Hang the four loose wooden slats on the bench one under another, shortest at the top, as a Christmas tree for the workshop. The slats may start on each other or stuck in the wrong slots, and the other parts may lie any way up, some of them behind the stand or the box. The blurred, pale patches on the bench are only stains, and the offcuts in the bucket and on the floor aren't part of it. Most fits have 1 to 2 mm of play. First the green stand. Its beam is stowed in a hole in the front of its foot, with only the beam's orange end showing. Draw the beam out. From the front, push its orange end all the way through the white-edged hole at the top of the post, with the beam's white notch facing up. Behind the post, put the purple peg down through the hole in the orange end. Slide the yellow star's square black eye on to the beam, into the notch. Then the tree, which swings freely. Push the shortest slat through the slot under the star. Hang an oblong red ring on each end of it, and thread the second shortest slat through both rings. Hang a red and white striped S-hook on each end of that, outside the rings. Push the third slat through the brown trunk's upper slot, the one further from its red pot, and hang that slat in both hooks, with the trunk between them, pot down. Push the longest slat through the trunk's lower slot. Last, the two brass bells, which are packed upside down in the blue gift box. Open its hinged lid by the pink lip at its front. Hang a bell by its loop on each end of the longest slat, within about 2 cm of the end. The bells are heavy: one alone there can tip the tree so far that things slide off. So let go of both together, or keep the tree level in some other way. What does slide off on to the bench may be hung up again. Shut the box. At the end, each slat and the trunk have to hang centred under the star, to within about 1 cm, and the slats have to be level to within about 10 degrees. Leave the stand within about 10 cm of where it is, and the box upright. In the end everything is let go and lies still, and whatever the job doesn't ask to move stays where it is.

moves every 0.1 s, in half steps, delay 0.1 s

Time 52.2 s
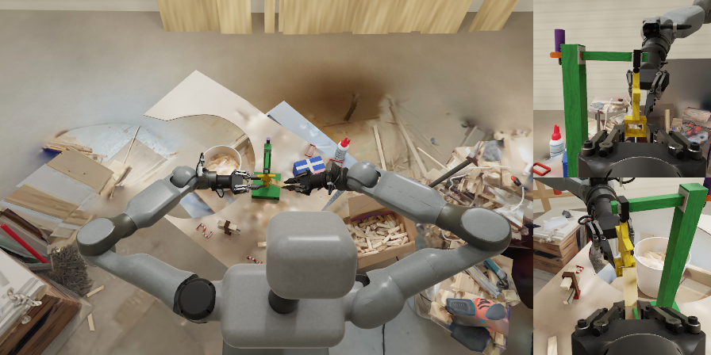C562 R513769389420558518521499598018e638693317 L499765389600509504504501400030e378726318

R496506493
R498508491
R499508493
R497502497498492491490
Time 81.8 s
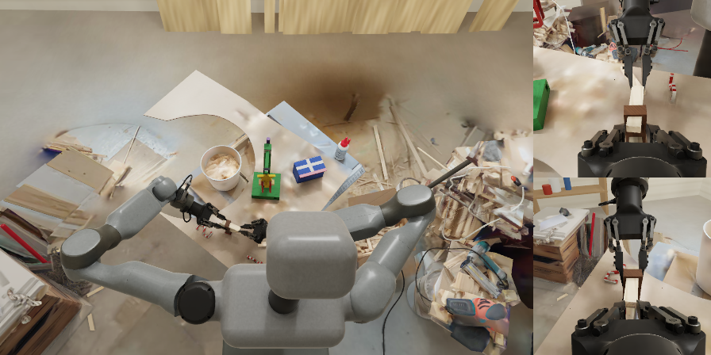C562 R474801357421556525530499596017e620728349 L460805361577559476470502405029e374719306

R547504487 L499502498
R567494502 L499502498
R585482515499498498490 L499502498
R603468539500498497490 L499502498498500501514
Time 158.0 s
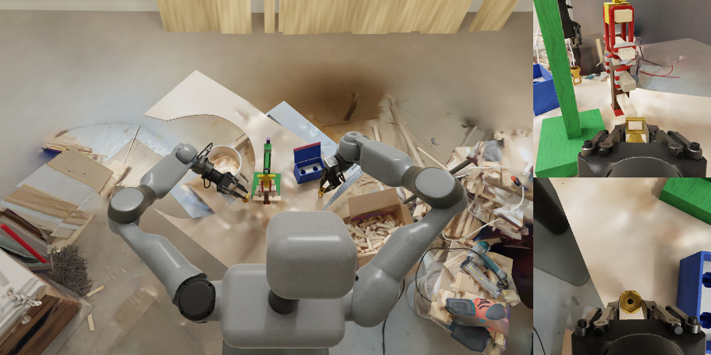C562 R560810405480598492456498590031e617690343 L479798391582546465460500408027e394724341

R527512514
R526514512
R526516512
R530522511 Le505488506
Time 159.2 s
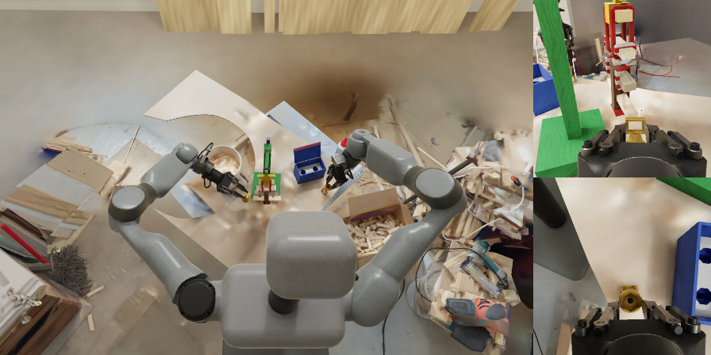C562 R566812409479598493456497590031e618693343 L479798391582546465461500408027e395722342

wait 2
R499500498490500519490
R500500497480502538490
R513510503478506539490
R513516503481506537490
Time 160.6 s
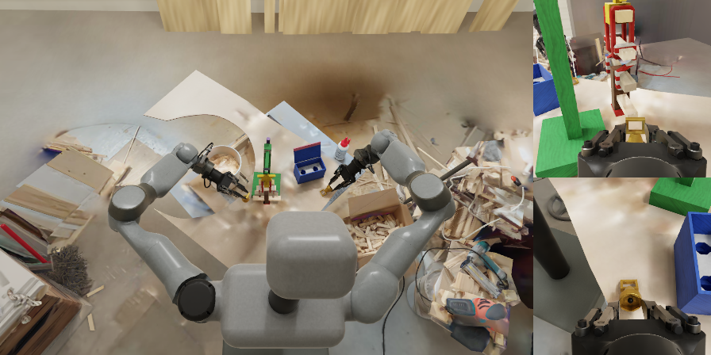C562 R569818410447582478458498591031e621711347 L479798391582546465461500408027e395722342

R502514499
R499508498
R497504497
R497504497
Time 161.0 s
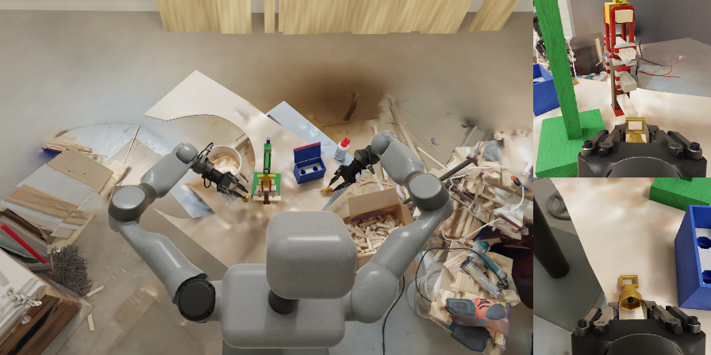C562 R569819411447582478458498591031e620712348 L479798391582546465461500408027e395722342

R497504497
R497504497
R497502497
R497502497
R497502497499500498514
R497502497499500498511
R497502497500498500509
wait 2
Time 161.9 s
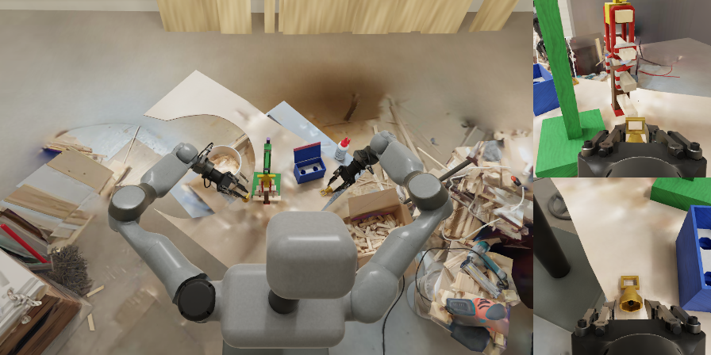C562 R569820410447582477458498591040e620712348 L479798391582546465461500408027e395722342

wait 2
R505488503500500497500
R512476505502500493500
R504470502509500482505
R493470498514500470505
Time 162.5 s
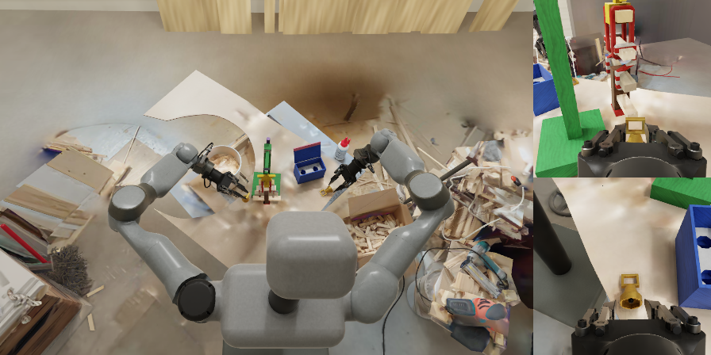C562 R571817411453586480459499591041e620707347 L479798391582546465461500408027e395722342

R474468488519498458500
R463468484524498448500
R451472476528494443500
R450476474529492442500
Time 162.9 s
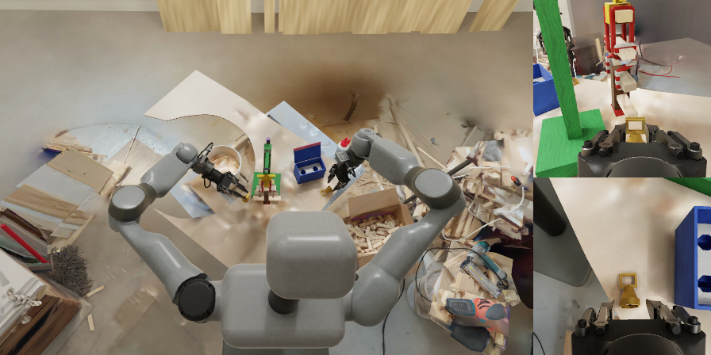C562 R567813410487599496461499592045e614691345 L479798391582546465461500408027e395722342

R450480471530492439500
R453484472528492437500
R465492480515492462500
R474498488504492489500
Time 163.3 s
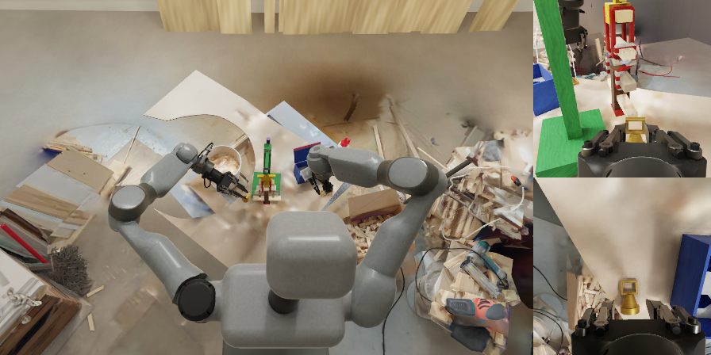C562 R559810405524596514458498591045e598679349 L479798391582546465461500408027e395722342

hold
hold
hold
hold
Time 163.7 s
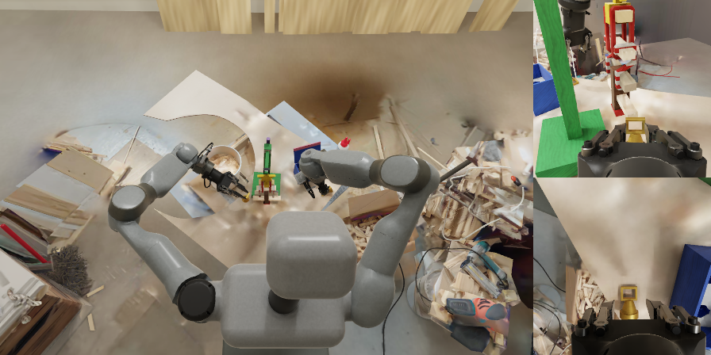C562 R559810406524596514458497591045e594679350 L479798391582546465461500408027e395722342

R505520503
R511540507498504501500
R515550503
R514546504497504500500e483516517
R513540503e478508514
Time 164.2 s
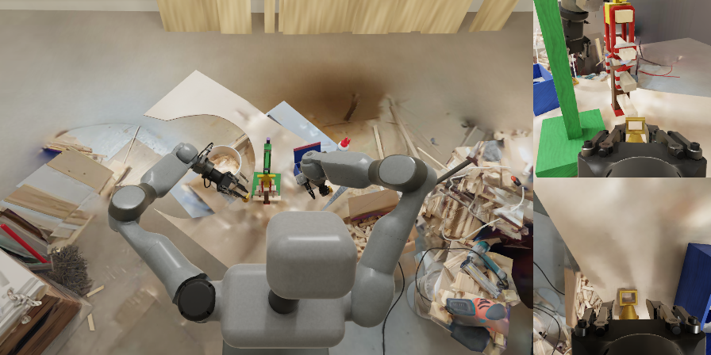C562 R560818407523596513460497592045e594682353 L479798391582546465461500408027e395722342

R512532505
R507520502499500498460
R503510500500500500460
R500502500500500500466
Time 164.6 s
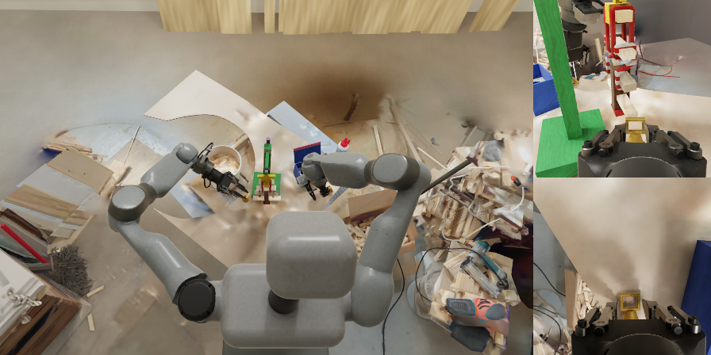C562 R562822408524596513460498592027e592683354 L479798391582546465461500408027e395722342

R502502499500500500474
R502502499500500500474
R500502497500500500474
R497478497498500504490
R493454495496500508490
R478444495492502522490e531466466
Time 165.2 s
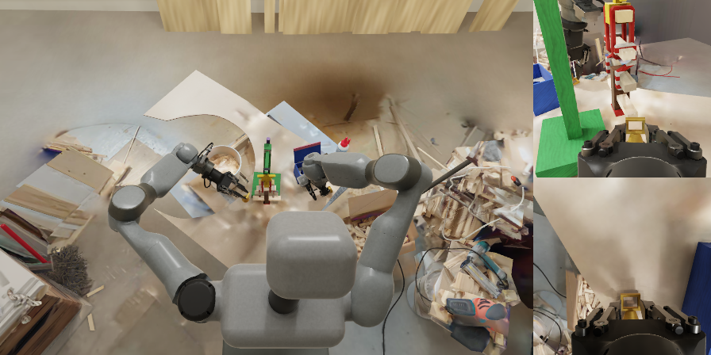C562 R561819406522597511460499592027e595682352 L479798391582546465461500408027e395722342

R461448494487502534490e550480463
R453458487481504549490
R440464485476506562490
R435468481474506569490
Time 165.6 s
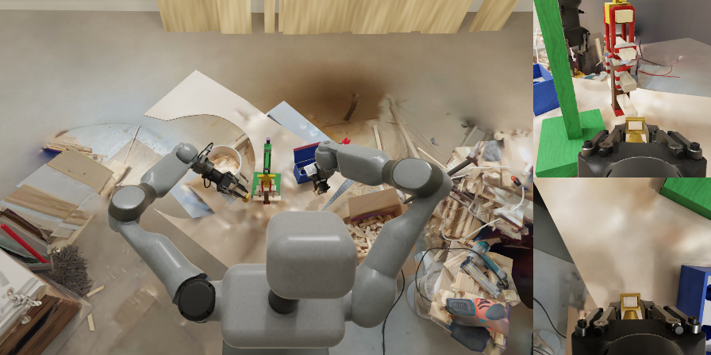C562 R550810402488599496460499592027e606683346 L479798391582546465461500408027e395722342

R433472483473506570490
R434476480471506571490
R435478481471506568490
R437480477471506568490
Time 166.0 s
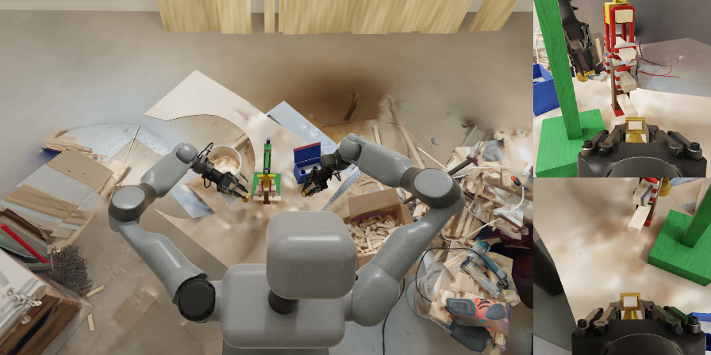C562 R534804396442578478463498593027e619699345 L479798391582546465461500408027e395722342

R434480477470506570490e525614511
R435482476468504568490e511624517
R434484474468504568490
R460498484481504539490
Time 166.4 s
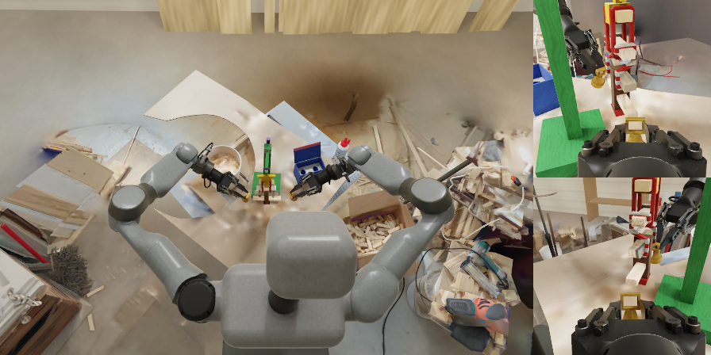C562 R520797392412535468465499594027e622717347 L479798391582546465461500408027e395722342

R486514493492502509490
R497498503
R497494505
R497496503
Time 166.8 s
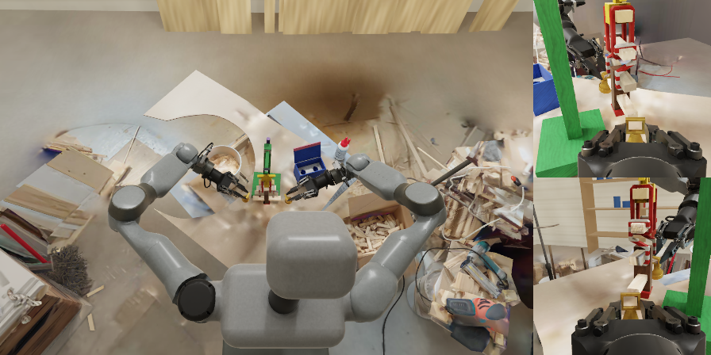C562 R519799390410530467466502594027e622724348 L479798391582546465461500408027e395722342

R497496503
R498496501
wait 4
L509500498500500497490
L517502499502498493490
L522502498502498493490
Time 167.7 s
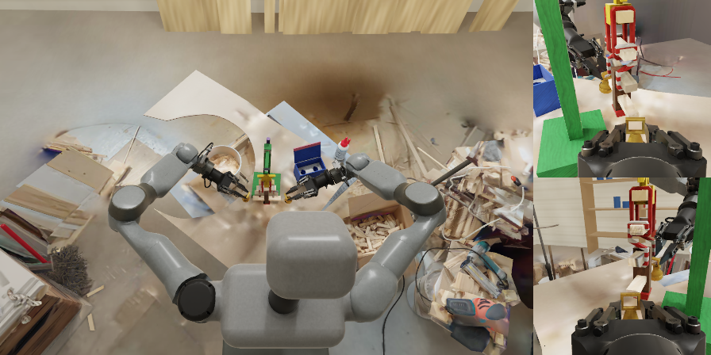C562 R519798391410530467466501594027e622724348 L480799391583545466461501408027e395722342

L520502496
L513500494
L508502491
L504504489
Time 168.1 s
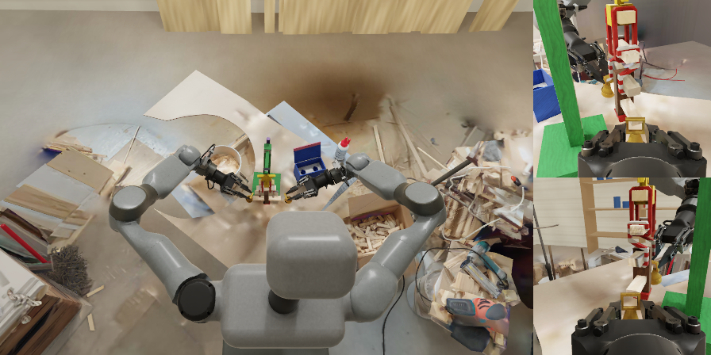C562 R519798391410530467466501594027e622724348 L483799391583544466461502408027e395723342

L502506490
L504506492495490491490
L504504492494480484490
L499506490493474482490
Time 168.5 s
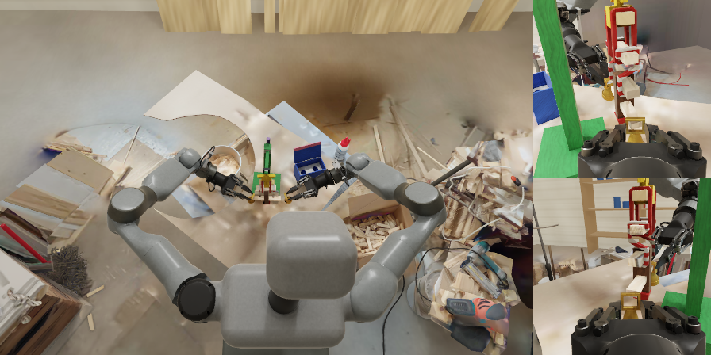C562 R519798391410530467466501594027e622724348 L484800390588538472469503405027e392724339

L504500489492476481490
L507500489493482485490
L508500494497486490490
L509496498499488490490
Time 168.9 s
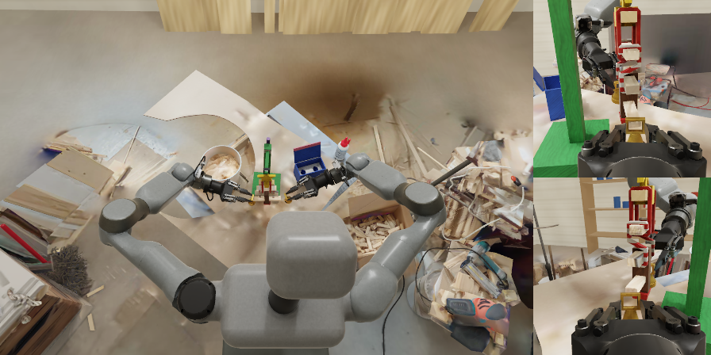C562 R519798391410530467466501594027e622724348 L485800389595528485483502401027e387728333

L507498496498488488490
L507498496497488490490
L507498496498488491490
L507496499499486490490
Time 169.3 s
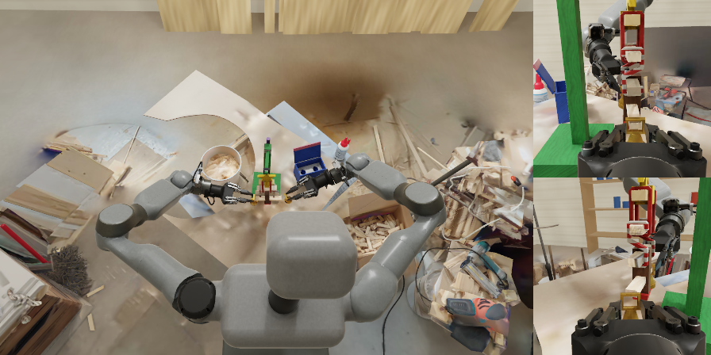C562 R519798391410530467466501594027e622724348 L486800389597522493492502400027e385729330

L509496498498486488490
L505498496498494494490
L503500495
hold
